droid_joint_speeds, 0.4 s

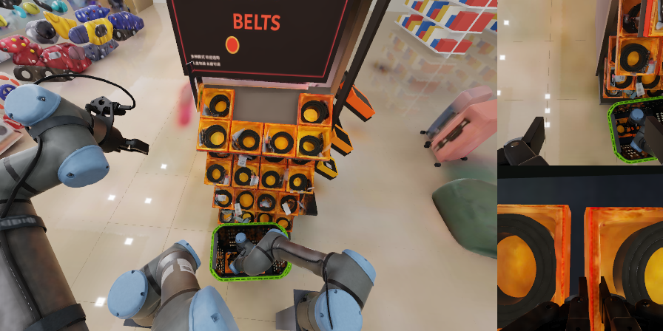R joints -37 -226 -25 -33 100 -137, 354 10 90, -27 -7 -96, -13 99 -4, 11. L joints -45 -53 -110 -86 71 41, 369 364 1306, 48 1 -88, -1 -100 -2, 88. Camera -48 -45 1777, 64 4 -77, 8 -100 1

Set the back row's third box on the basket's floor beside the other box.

[0.00, -0.05, 0.09, -0.04, 0.00, 0.00, 1.00, 0.00, 0.00, 0.00, 0.00, 0.00, 0.00, 0.00]
